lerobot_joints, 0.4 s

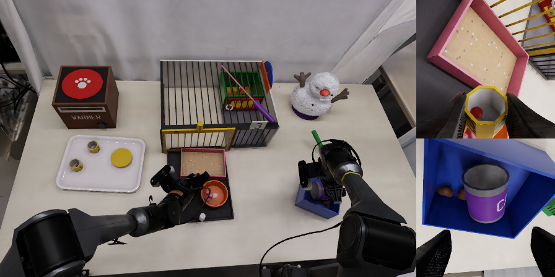R joints -14 94 -54 -31 52 -82, 271 -466 125, 1 -44 -90, 100 -5 4, 74. L joints -63 108 -51 -72 -23 -18, 285 -45 87, 63 -37 -68, 32 -68 67, 33. Camera 3 3 867, 48 -11 -87, -3 -99 10
{"right_j1.pos": -14.0, "right_j2.pos": 94.3, "right_j3.pos": -54.2, "right_j4.pos": -31.3, "right_j5.pos": 51.9, "right_j6.pos": -82.5, "right_grip.pos": 74, "left_j1.pos": -62.9, "left_j2.pos": 108.4, "left_j3.pos": -51.1, "left_j4.pos": -71.6, "left_j5.pos": -23.4, "left_j6.pos": -18.0, "left_grip.pos": 33}

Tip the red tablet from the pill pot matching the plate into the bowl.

{"right_j1.pos": -14.0, "right_j2.pos": 94.3, "right_j3.pos": -54.2, "right_j4.pos": -31.3, "right_j5.pos": 51.9, "right_j6.pos": -82.5, "right_grip.pos": 74, "left_j1.pos": -65.6, "left_j2.pos": 111.9, "left_j3.pos": -58.0, "left_j4.pos": -71.5, "left_j5.pos": -17.0, "left_j6.pos": -24.4, "left_grip.pos": 28}
